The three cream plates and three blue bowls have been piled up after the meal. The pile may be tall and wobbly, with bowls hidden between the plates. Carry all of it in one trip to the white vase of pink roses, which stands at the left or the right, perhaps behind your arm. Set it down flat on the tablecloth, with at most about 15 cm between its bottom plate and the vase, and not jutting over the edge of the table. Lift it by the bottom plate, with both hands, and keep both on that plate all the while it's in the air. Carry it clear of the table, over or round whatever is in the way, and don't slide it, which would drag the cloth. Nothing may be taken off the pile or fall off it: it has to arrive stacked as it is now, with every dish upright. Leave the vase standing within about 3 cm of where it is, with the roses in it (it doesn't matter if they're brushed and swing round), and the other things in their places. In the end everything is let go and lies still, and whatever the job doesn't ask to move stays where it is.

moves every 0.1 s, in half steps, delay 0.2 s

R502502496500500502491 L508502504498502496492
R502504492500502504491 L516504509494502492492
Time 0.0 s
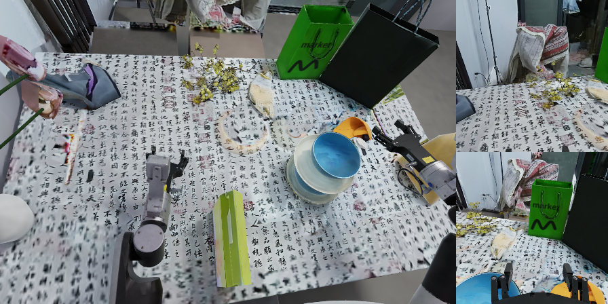C563 R634627339469525592594495534070e640655213 L491663326504527596600500496069e490653185

R507512484497506510486 L537508520489506481486
R509516476497506516490 L557512529485510473490
R511520475495508518485 L562508533484510471485
R513520475495508518489 L562508533484510471490
R513520473495508518485 L564504533484512471485e509512559
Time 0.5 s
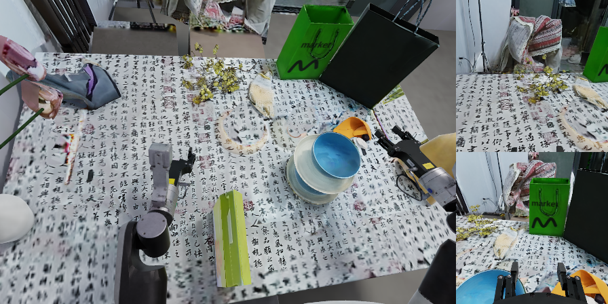C563 R636630335470524593595505530051e635656210 L501667330515536592598482491051e493655192

R513524473495508518490 L565506529482512471490e505508560
R513524473493508518486 L565504529483510475486
R515524473493508520490 L567504530483510475490
R516526471493510520494e482496467 L571504528481512473494
R516530471491510520500e486492463 L569502526481514473500e503498562
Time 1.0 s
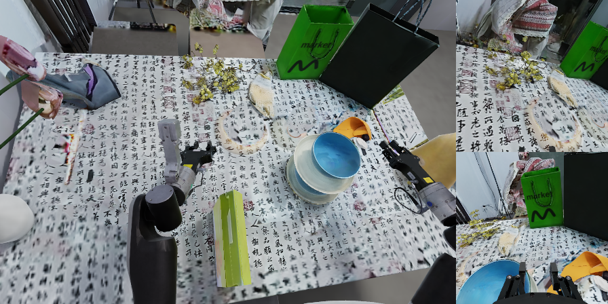C563 R639635328473523593595521522030e627657204 L519669337534545582589456487029e497657207

R509522480493504510500 L539498518489508485500e480496537
R511520483493506512500 L535504516489508489500
R513528477491508518500 L557506517483512481500
R511520483493506514500e501492474 L541500514489508485500
R511522481491508514500e506490470 L541498516489508487500e490492538
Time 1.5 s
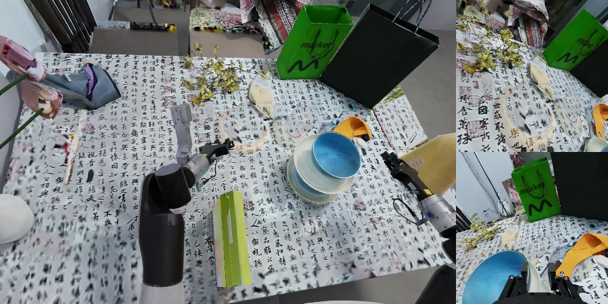C563 R642642323475526593592536514029e623656198 L533671341551549571578438487028e499657219

R513538473487508517500 L559506515481514481500e491488552
R509526480491506514500 L537504512489510489500
R511530481489508515500 L541502512489510489500
R513540475485510521500e493492476 L561508511481516485500
R511528483489508515500e511488473 L543500512489512489500e484484541
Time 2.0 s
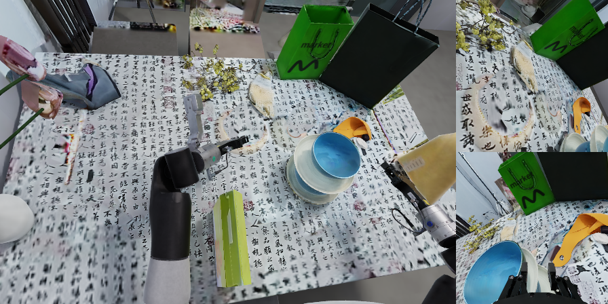C563 R645648318477531592587549505029e620655193 L545672344563550560568428488028e500654230

R509538476485506515500 L540500510488512491500e474482543
R505548472481508523500 L548518507482518493500
R508556470479512527500 L560512507482522493500
R503554474479512527500e476500497 L558510505482522495500
R497554474479512527500e491496489 L550514501486522499500
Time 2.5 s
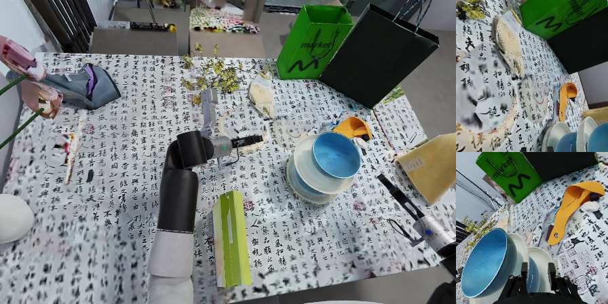C563 R647660311477541588573567487029e617654190 L561674345577551539558419490028e498647244

R496560472475510523500 L542520498488522503500
R489560475475508523500 L536520494488522505500
R485554479477506521500 L528518494492520508500
R489538483483504515500 L516514497496514508500
R489528487487504511500e511494487 L510512495498512508500
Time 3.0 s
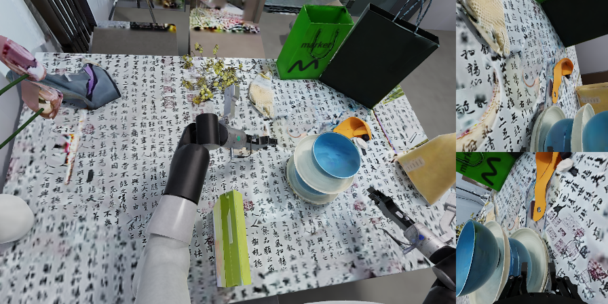C563 R645673305475553581557576468029e616653189 L571678344581555520557419488028e496638256

R489526489487504509500e513494487 L510510493498512506500e488468529
R489526489487502509500 L508510494498510506500e489468527
R490520493492502508500 L502510498498506508500
R492516496494502506500e529488480 L504506498498506506500
R492514496496500506500e542482470 L506504496498506502500
